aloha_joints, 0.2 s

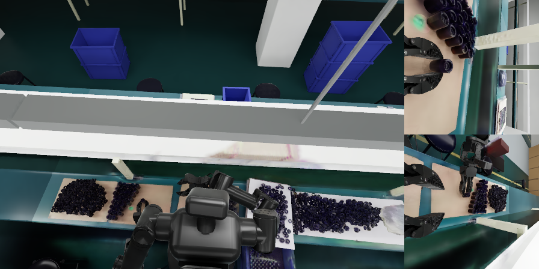R joints -29 -23 62 -125 -14 59 30, 266 166 254, -1 77 -64, 100 1 0, 49. L joints 37 20 -2 -69 30 -37 1, 211 428 33, 88 19 -43, 21 -98 -1, 27. Camera -102 19 1545, 51 2 -86, 6 -100 1
[0.652, 0.355, -0.030, -1.199, 0.516, -0.654, 0.010, 0.26, -0.501, -0.405, 1.084, -2.189, -0.253, 1.031, 0.527, 0.47]

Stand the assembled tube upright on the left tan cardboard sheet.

[0.631, 0.345, -0.032, -1.162, 0.517, -0.669, -0.002, 0.15, -0.501, -0.405, 1.084, -2.189, -0.253, 1.031, 0.527, 0.47]
